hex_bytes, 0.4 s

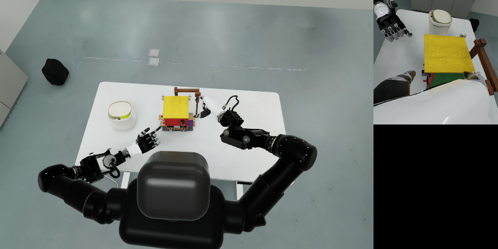R 37 861 539, -79 60 16, 7 -17 98, 75, tips -26 119 206, -28 204 208, -39 127 163, -60 130 156, -82 134 150. L -161 906 459, 46 -72 52, 55 69 47, 77, tips 27 98 188, 26 205 194, 37 127 148, 58 132 141, 79 136 135. Camera 1099, -1 88 47, 100 1 0

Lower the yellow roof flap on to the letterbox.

80979B7678008008002428008008008008008008008008008008008008008008007E27B87B88008008001DC800800800800800800800800800800800800800800800
